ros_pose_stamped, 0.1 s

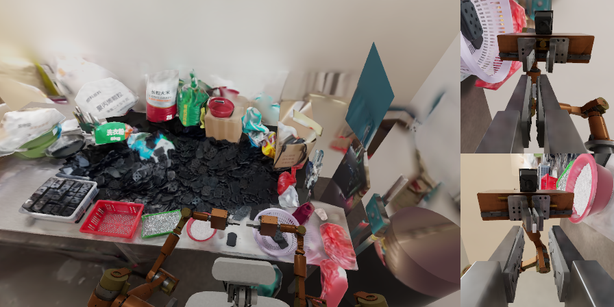R 464 -42 211, 7 100 -7, 1 -7 -100, 15. L 465 16 210, -7 -100 -7, -1 -7 100, 2. Camera -92 30 1322, 70 5 -71, 8 -100 1
right_pose: {position: {x: 0.4643, y: -0.0424, z: 0.2106}, orientation: {x: -0.730, y: 0.018, z: -0.029, w: 0.682}}
right_gripper: {position: 0.0152}
left_pose: {position: {x: 0.4647, y: 0.0163, z: 0.2096}, orientation: {x: 0.730, y: -0.028, z: -0.021, w: 0.682}}
left_gripper: {position: 0.0021}

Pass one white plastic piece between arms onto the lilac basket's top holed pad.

right_pose: {position: {x: 0.4626, y: -0.0380, z: 0.2121}, orientation: {x: -0.720, y: 0.019, z: -0.027, w: 0.693}}
right_gripper: {position: 0.0140}
left_pose: {position: {x: 0.4644, y: 0.0114, z: 0.2101}, orientation: {x: 0.721, y: -0.029, z: -0.025, w: 0.691}}
left_gripper: {position: 0.0000}
